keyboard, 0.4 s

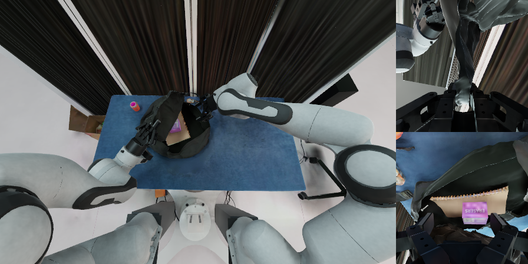R 8 717 396, -66 75 -4, 7 0 -100, 80. L -178 593 272, 60 -23 76, -72 26 64, 11. Camera 848, 1 93 36, 100 -1 0

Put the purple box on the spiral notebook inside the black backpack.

R> d50 r23 w16 e2 x1 L> x11
